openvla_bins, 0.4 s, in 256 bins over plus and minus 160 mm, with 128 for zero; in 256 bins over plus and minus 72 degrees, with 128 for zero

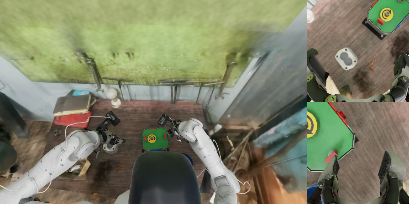R 104 159 1120, -38 8 92, 54 -79 29, 75. L -194 161 946, 42 -4 91, 74 60 -31, 120. Camera 1211, 2 -49 -87

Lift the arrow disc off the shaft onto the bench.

94 143 120 120 126 100 158 128 128 128 128 128 128 255
